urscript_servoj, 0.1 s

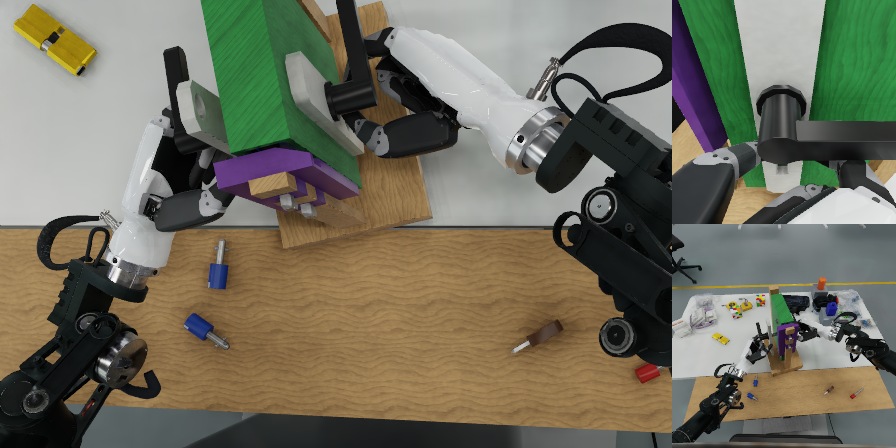R joints 50 -14 24 51 -56 18 17, 451 -5 190, -30 90 -33, 95 32 0, 0, tips -4 126 200, -3 147 204, -13 120 143, -34 125 144, -52 130 146. L joints -10 0 -55 -55 59 -2 -41, 421 81 188, 31 -86 42, 94 33 -2, 38, tips 11 106 207, 12 164 212, 20 119 144, 41 125 145, 59 131 146. Camera 317 -162 859, 6 22 -97, 12 -97 -21
servoj([0.8655, -0.2442, 0.4110, 0.8888, -0.9836, 0.3108, 0.3007]) # right
rq_move(255) # right
set_thumb([-0.004, 0.126, 0.200]) # right
set_index([-0.003, 0.147, 0.204]) # right
set_middle([-0.013, 0.120, 0.143]) # right
set_ring([-0.034, 0.125, 0.144]) # right
set_little([-0.052, 0.130, 0.146]) # right
servoj([-0.1727, 0.0040, -0.9621, -0.9593, 1.0331, -0.0334, -0.7174]) # left
rq_move(163) # left
set_thumb([0.011, 0.106, 0.207]) # left
set_index([0.012, 0.164, 0.212]) # left
set_middle([0.020, 0.119, 0.144]) # left
set_ring([0.041, 0.125, 0.145]) # left
set_little([0.059, 0.131, 0.146]) # left

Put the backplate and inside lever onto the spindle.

servoj([-0.1779, -0.0042, -0.9592, -0.9556, 1.0378, -0.0234, -0.7146]) # left
rq_move(255) # left
set_thumb([0.011, 0.105, 0.207]) # left
set_index([0.012, 0.165, 0.213]) # left
